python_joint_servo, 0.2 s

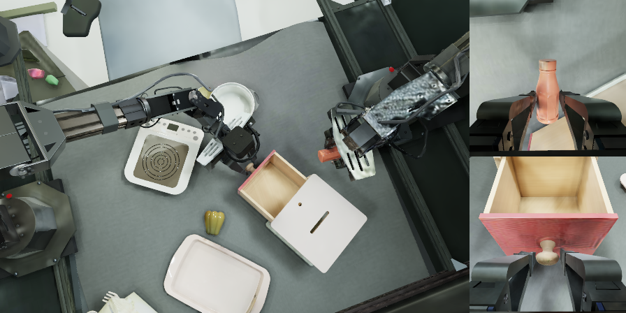R joints 13 32 1 -61 57 111, 36 66 59, 66 39 -64, 49 -87 -1, 25. L joints 20 -18 48 1 60 -157, 74 255 82, -1 1 -100, 100 -7 -1, 25. Camera 150 -3 756, -21 6 -98, 33 95 -1
right.servo_j([0.221, 0.562, 0.016, -1.072, 0.987, 1.936])
right.gripper.move(0.025)
left.servo_j([0.347, -0.307, 0.839, 0.011, 1.044, -2.742])
left.gripper.move(0.025)

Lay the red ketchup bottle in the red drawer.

right.gripper.move(0.000)
left.servo_j([0.317, -0.304, 0.767, 0.003, 1.096, -2.674])
left.gripper.move(0.000)
